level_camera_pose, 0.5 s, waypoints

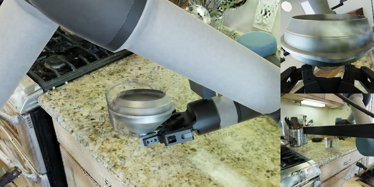R 10 450 456, -95 20 -22, -14 38 91, 53. Camera 552, 0 60 80, 100 0 0
R502612364405520478486538591053

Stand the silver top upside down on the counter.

R502633362406522476475500597040
